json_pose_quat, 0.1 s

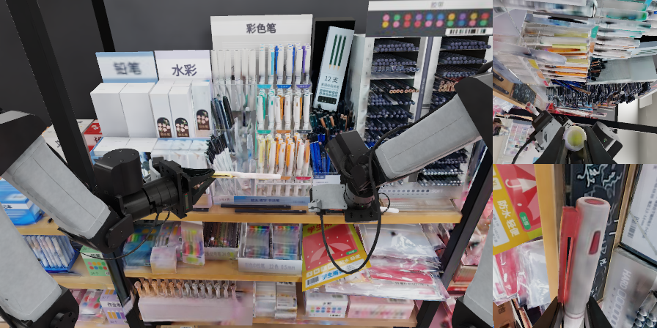R 358 -213 40, 58 -17 -80, 81 3 58, 16. L 314 109 157, 69 -72 -11, 15 -1 99, 12. Camera -251 -6 570, 83 5 -56, 5 -100 -3
{"right": {"position": [0.358, -0.213, 0.040], "rotation": [0.276, 0.678, 0.663, 0.156], "gripper": 0.016}, "left": {"position": [0.314, 0.109, 0.157], "rotation": [0.630, 0.677, 0.314, 0.216], "gripper": 0.012}}

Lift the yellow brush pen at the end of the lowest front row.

{"right": {"position": [0.381, -0.199, 0.063], "rotation": [0.299, 0.676, 0.643, 0.202], "gripper": 0.009}, "left": {"gripper": 0.005}}
